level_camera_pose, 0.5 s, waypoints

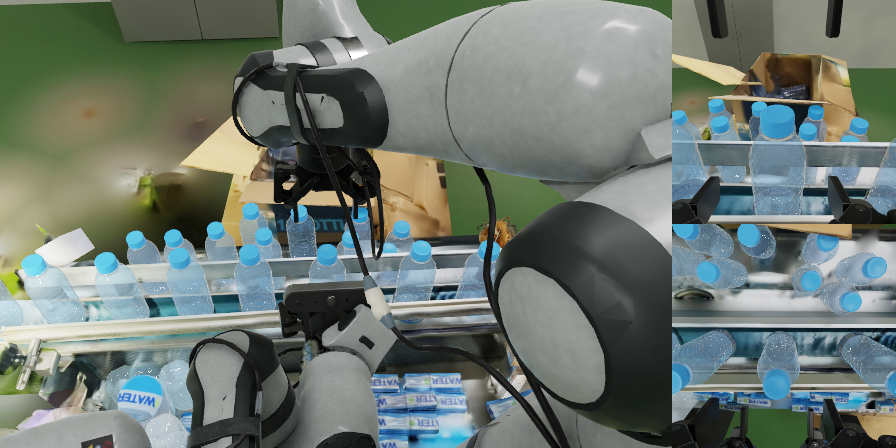R -16 660 523, 2 99 -15, 100 -1 6, 86. L -13 757 449, -5 50 87, 100 0 6, 89. Camera 1002, 0 79 61, 100 0 0
R496665381502599485600499506086 L497689362495550587600500506089

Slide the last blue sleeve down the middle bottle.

R496665380501599486600500506086 L497690362494550586600501506090
